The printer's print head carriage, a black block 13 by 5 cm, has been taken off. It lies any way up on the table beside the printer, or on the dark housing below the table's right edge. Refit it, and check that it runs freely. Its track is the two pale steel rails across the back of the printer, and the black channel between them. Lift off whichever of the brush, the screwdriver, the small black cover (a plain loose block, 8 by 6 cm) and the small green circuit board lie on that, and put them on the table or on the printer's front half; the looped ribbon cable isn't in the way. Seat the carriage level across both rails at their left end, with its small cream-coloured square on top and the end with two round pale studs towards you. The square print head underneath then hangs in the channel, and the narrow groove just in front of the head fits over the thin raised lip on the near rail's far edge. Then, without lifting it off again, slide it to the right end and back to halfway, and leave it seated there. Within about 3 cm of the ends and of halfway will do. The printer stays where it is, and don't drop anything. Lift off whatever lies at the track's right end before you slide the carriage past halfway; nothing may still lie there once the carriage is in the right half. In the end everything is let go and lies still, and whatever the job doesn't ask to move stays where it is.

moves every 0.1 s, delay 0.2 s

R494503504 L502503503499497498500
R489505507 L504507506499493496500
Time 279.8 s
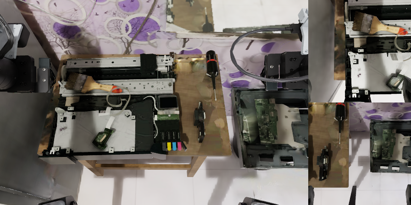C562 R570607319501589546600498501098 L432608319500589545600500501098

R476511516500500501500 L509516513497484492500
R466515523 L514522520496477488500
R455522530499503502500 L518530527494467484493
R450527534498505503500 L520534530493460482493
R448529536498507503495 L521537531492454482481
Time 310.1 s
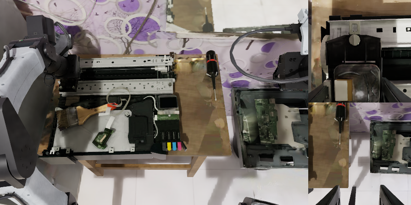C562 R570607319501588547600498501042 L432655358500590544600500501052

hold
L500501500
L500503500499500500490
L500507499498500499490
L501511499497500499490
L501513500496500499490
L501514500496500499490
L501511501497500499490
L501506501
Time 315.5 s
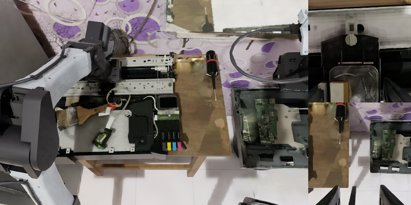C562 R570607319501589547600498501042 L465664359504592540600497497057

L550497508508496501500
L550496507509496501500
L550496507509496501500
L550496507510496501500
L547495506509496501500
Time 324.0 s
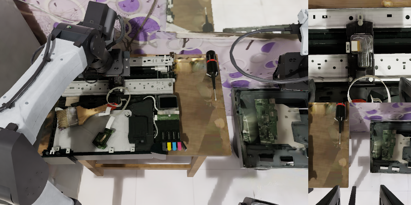C562 R570607319501589546600498501042 L466640349500591541600499502090

done
